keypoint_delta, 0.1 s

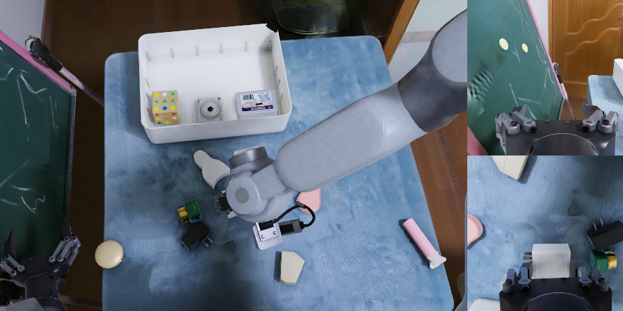R 6 960 357, -12 95 29, -93 0 -37, 57. L -355 884 282, -29 30 91, 95 0 31, 90. Camera 1016, 0 90 43, 100 0 0

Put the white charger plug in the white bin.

R501489498462500485538500516
